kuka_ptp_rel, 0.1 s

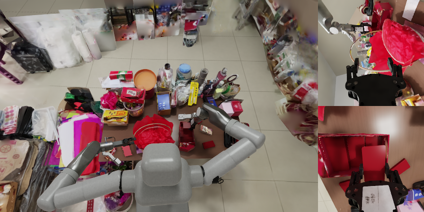R joints -65 121 46 -104 42 32 46, 397 -250 129, 9 20 -98, 99 -13 6, 50. L joints -77 103 108 -121 51 -46 28, 261 172 242, 23 -93 -28, -2 28 -96, 69. Camera -99 14 1334, 49 -3 -87, -6 -100 -1

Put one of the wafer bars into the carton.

R: PTP_REL {A1 -0.97, A2 0.26, A3 0.93, A4 -0.02, A5 -0.08, A6 0.46, A7 -0.18}
R: GRIP(44.7)
L: PTP_REL {A1 1.25, A2 1.42, A3 -2.28, A4 -0.12, A5 -6.03, A6 -0.57, A7 -9.00}
L: GRIP(69.8)
